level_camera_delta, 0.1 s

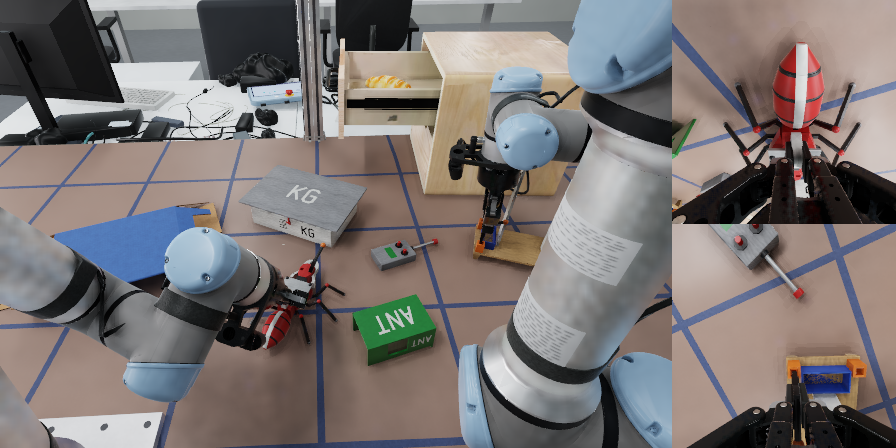R 318 550 629, 8 100 -3, 32 0 95, 8. L -98 580 466, 19 85 50, -94 0 35, 11. Camera 644, 0 65 76, 100 1 0

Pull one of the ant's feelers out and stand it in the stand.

R500516500500500500492 L500500500500500500489
